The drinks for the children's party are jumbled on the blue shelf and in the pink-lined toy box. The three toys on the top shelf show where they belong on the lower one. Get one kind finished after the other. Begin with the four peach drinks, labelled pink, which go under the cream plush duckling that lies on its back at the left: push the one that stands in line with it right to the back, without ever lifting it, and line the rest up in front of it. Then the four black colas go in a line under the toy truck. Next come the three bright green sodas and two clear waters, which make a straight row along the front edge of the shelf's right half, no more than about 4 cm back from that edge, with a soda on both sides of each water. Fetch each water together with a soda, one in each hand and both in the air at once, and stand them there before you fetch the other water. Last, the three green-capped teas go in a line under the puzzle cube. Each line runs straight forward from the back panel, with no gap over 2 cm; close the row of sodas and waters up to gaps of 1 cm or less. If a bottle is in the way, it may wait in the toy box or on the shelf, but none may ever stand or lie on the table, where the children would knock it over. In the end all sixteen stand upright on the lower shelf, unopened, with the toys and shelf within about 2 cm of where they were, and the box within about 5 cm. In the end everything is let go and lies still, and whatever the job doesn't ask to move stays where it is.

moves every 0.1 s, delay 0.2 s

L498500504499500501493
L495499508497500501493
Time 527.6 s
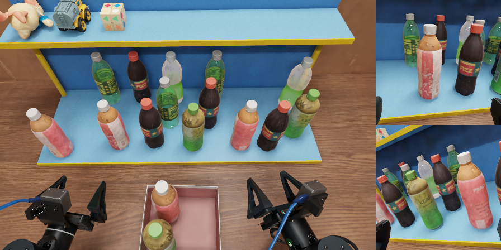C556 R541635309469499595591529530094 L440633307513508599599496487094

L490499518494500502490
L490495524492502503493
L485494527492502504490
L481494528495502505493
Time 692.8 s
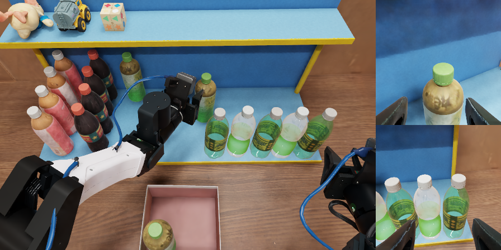C556 R577619316509526596600496491050 L504625371544516588589502455050

hold
hold
hold
hold
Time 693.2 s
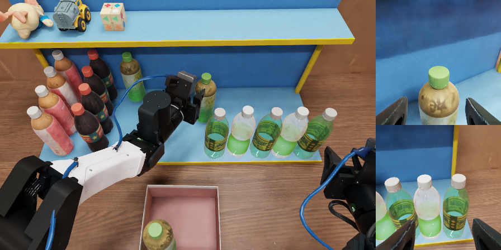C556 R577619316509526596600496491050 L505625370545516588589501454050

L503502505
L506504509
L514509521
L520522531
L522537536496500503500
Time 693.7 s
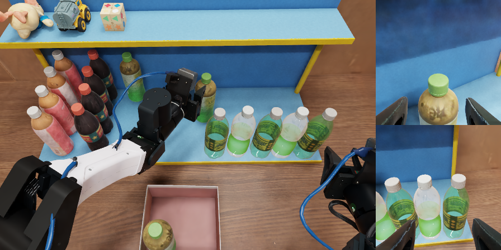C556 R577619316509526596600496491050 L507619373546511588589501454050

L520543535494500504500
L515536526495499503500
L510528519497499502500
L506524511497499502500
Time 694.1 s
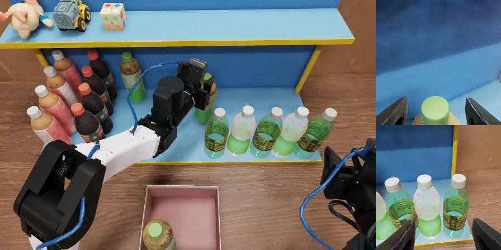C556 R577619316509526596600496491050 L513624383546514588588501453050

L503525508497499502500
L501527505496499503500
L501527505496499503500
L501527505496499503500
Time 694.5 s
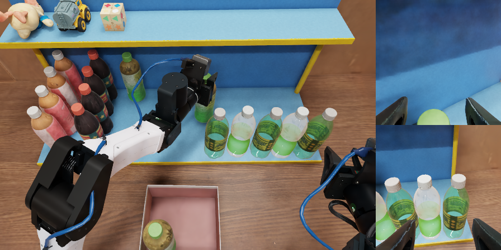C556 R577619316509526596600496491050 L514624385546512588588501453050

L501526505497499502500
L500524504497499502500
L499514502
L498503501
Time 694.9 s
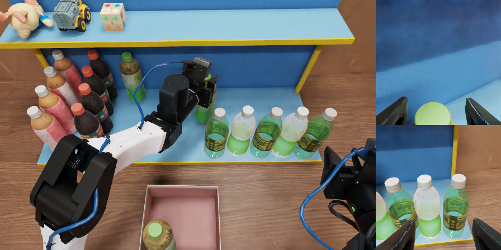C556 R577619316509526596600496491050 L515630386546516587588501453050

hold
hold
hold
hold
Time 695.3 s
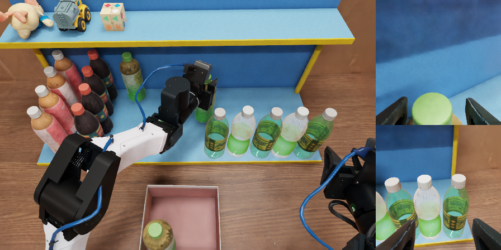C556 R577619316509526596600496491050 L515630386546516587588501453050

hold
hold
L499502500499500501460
L499502500499500501460
L499502499500500501470
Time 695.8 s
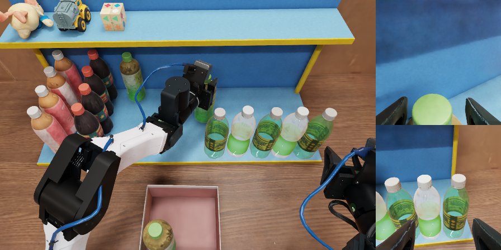C556 R577619316509526596600496491050 L515630386546516588589501454030

L499501499500500500473
L499502499499500500472
L500502499499500500473
L499489499
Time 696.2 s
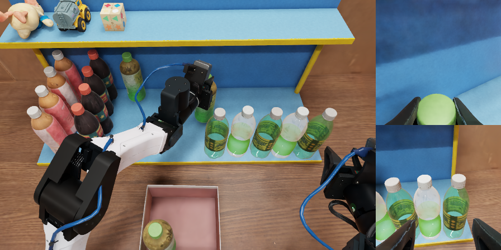C556 R577619316509526596600496491050 L515630386545517588589502454028

L499477499
L497473500
L494470500502499499490
L485461500503496498490
L477453499504494498490
L463451498505491498490
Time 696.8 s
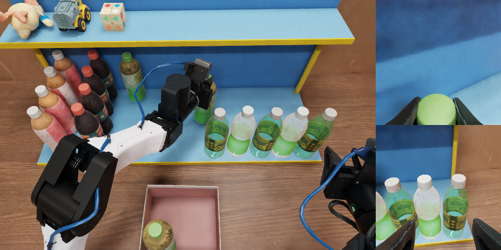C556 R577619316509526596600496491050 L514630386545521587589502454028

L449449499507487497490
L433449502508483496490
L424449504509480496490
L420449505510479496490
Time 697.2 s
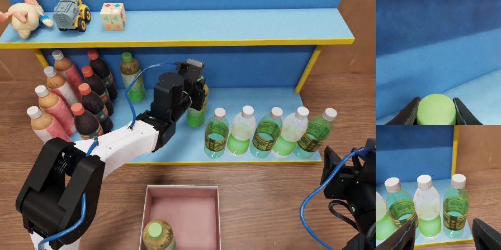C556 R577619316509526596600496491050 L504630385538526589592502461028

L420449505511479496490
L424451505511480497490
L428451505512481497490
L433456507512482497490
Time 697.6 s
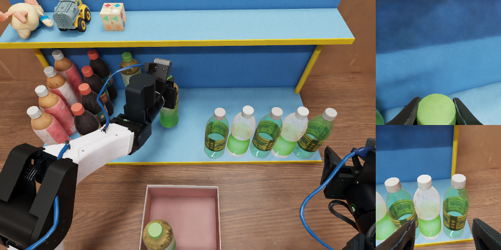C556 R577619316509526596600496491050 L479630386519527594598503480028

L437461509512484497490
L446468511511486498490
L454475512510488498490
L468484511510492499490
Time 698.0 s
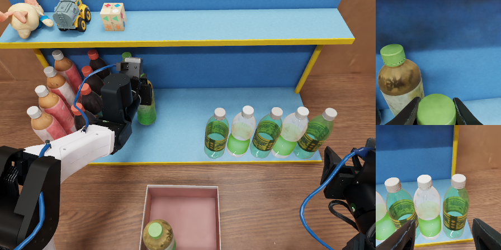C556 R577619316509526596600496491050 L460630389504525597600503496028

L479493510509495499490
L489496506506497499490
L493498504504498500490
L494498503503499500490
